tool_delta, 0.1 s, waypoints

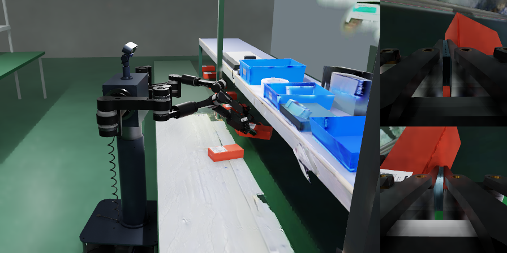R 366 764 1987, 75 60 28, 2 40 -92, 0. L 409 752 2099, 72 53 -45, -27 -38 -89, 0. Base. Camera 873, 0 34 94, 100 0 0

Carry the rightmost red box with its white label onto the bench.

R500500500 L500500500500500500500 B480478466
